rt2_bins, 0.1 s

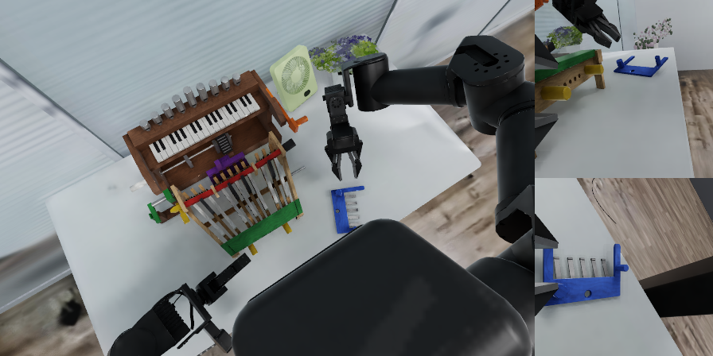R 267 -293 93, -72 14 -68, 44 85 -28, 33. L 216 73 75, 17 -91 -37, 1 37 -93, 43. Camera 163 28 848, 26 -16 -95, -52 -85 0

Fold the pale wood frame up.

0 128 128 128 128 128 128 174 128 128 128 128 128 128 155
